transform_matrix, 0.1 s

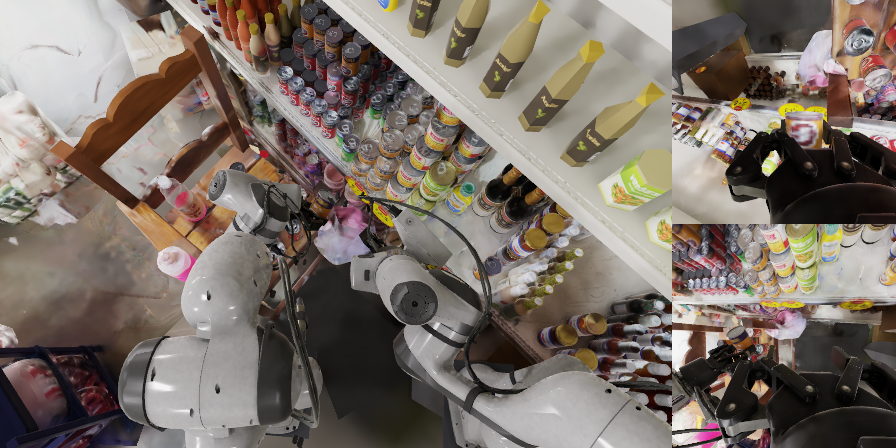R 306 36 422, 46 5 -89, -57 -74 -34, 89. L 422 207 295, 14 -57 -81, 75 60 -29, 56. Camera 72 133 1335, 30 2 -95, 8 -100 0
right matrix: 0.678 -0.575 0.458 0.306 -0.665 -0.745 0.050 0.036 0.312 -0.339 -0.887 0.422; gripper: 0.089
left matrix: -0.646 0.750 0.141 0.422 0.569 0.596 -0.566 0.207 -0.509 -0.286 -0.812 0.295; gripper: 0.056

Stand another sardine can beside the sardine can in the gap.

right matrix: 0.678 -0.575 0.458 0.307 -0.665 -0.745 0.049 0.036 0.313 -0.338 -0.887 0.422
left matrix: -0.489 0.861 0.140 0.403 0.609 0.452 -0.652 0.166 -0.624 -0.234 -0.745 0.310; gripper: 0.016
